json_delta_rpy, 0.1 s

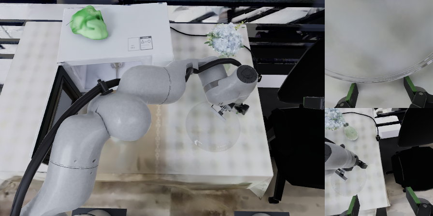R 351 -364 398, 50 0 -86, 0 -100 1, 87. L 524 -238 1, 13 -11 -98, 65 76 0, 87. Camera 62 65 958, 42 1 -91, 2 -100 0

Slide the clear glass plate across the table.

{"right": {"grip": 1.00}, "left": {"position": {"x": -3.5, "y": 3.3, "z": 0.0}}}
